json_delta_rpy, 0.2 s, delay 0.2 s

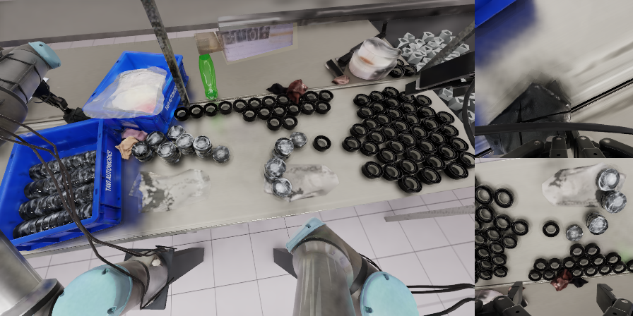R 378 -359 420, 48 3 -88, -1 100 2, 87. L 654 826 45, 0 0 -100, 27 96 0, 9. Camera 123 1 651, 43 1 -90, 1 -100 -1

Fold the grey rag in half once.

{"left": {"position": {"x": 0.1, "y": -0.5, "z": 0.3}, "grip": 0.00}}
